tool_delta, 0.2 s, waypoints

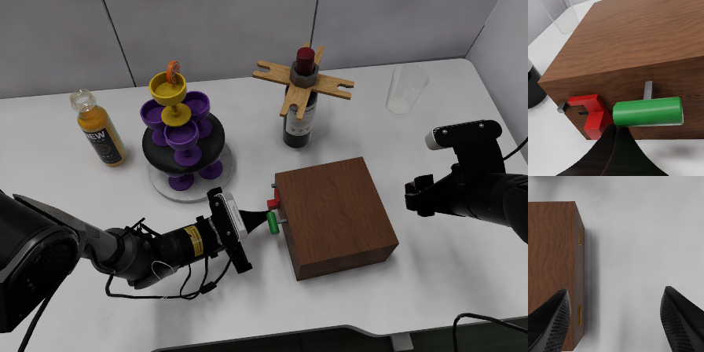R 250 517 289, -11 82 56, 98 0 21, 59. L -2 638 296, 78 39 49, 39 32 -87, 0. Camera 694, 0 86 51, 100 0 0

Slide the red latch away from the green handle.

R500500500500500500501 L497501518501498499500
